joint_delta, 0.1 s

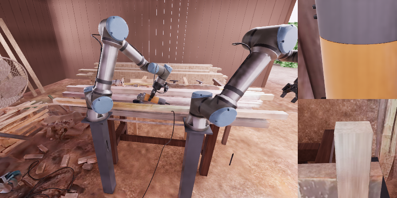R joints -155 -124 -70 -96 100 23, 180 -956 154, -1 34 -94, -100 0 0, 88. L joints -135 -108 -111 -71 109 41, 276 3 58, -1 44 -90, -100 -1 1, 62. Camera -779 -143 516, 91 13 -40, 15 -99 0

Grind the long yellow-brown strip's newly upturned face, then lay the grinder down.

R500500500500500500499 L500498498498502500460
